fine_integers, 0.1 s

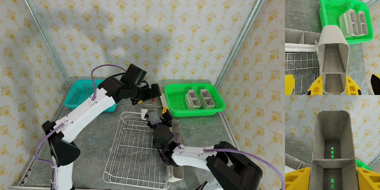R 350 -115 233, 100 -7 4, -8 -84 54, 51. L 375 -61 313, 50 -53 -69, -9 -82 57, 90. Camera -100 -41 810, 70 2 -72, 3 -100 0
35016,-11481,23343,18523,4772,18810,5148,37464,-6130,31277,24391,935,6892,8985

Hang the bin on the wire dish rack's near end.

34919,-11557,23704,18530,4702,18895,1063,37574,-6100,31493,24317,944,6954,9080
